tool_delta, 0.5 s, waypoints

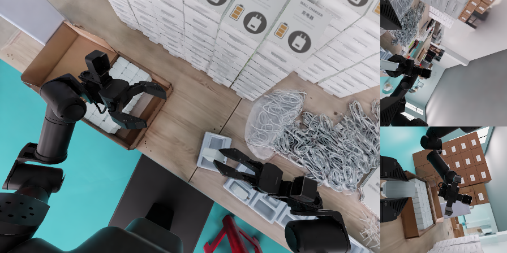R 90 509 -43, -90 13 41, 43 25 87, 28. L -74 442 87, 93 -15 -34, -37 -50 -78, 108. Camera 707, 0 99 10, 100 0 0

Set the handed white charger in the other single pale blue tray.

R435486488504439474473 L501500499500501500499
